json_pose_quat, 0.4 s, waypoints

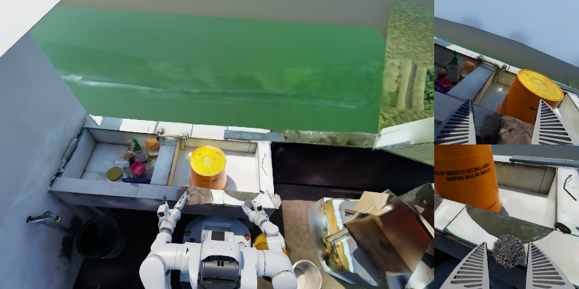R 402 -191 21, 69 27 -67, 35 -94 -1, 75. L 351 267 225, 92 1 -40, 14 -95 29, 119. Camera -100 30 1453, 56 1 -83, 6 -100 3
{"right": {"position": [0.402, -0.191, 0.021], "rotation": [0.076, -0.900, -0.161, -0.398], "gripper": 0.075}, "left": {"position": [0.351, 0.267, 0.225], "rotation": [0.086, 0.823, 0.141, 0.543], "gripper": 0.119}}

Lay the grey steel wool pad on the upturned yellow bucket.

{"right": {"position": [0.404, -0.192, 0.021], "rotation": [0.074, -0.899, -0.160, -0.400], "gripper": 0.072}}
